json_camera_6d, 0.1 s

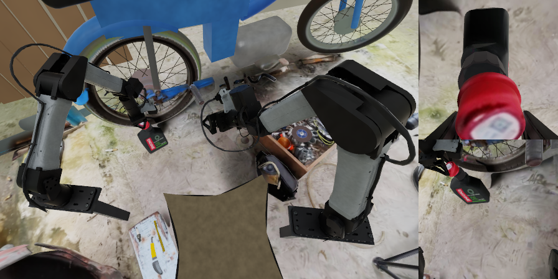R 22 -77 717, -60 -8 80, 77 -35 54, 96. L -343 -82 968, 5 51 86, 50 73 -47, 49. Camera 1034, -6 -49 -87
{"right": {"position": [0.022, -0.077, 0.717], "rotation": [-0.235, -0.933, -0.273, 0.765, -0.351, 0.540], "gripper": 0.096}, "left": {"position": [-0.343, -0.082, 0.968], "rotation": [0.867, -0.448, 0.217, 0.495, 0.731, -0.470], "gripper": 0.049}}

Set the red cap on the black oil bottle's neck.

{"right": {"position": [0.022, -0.078, 0.716], "rotation": [-0.235, -0.933, -0.274, 0.765, -0.351, 0.540], "gripper": 0.098}, "left": {"position": [-0.341, -0.079, 0.975], "rotation": [0.868, -0.452, 0.206, 0.494, 0.737, -0.462], "gripper": 0.007}}
